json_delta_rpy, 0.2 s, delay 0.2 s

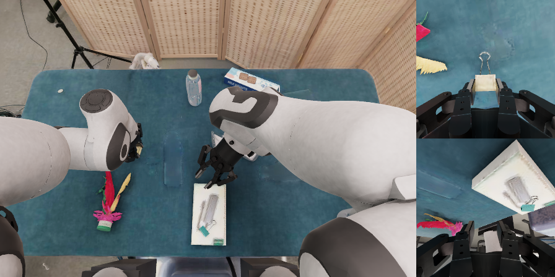R 318 -36 121, -48 57 -67, -77 -64 0, 34. L 430 190 72, 0 -1 -100, 98 -21 0, 28. Camera 151 -47 873, 37 0 -93, -1 -100 0

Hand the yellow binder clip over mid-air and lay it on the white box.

{"left": {"position": {"x": -10.8, "y": -9.6, "z": 4.3}, "rotation": {"roll": 0.2, "pitch": 0.0, "yaw": -7.9}, "grip": 0.00}}
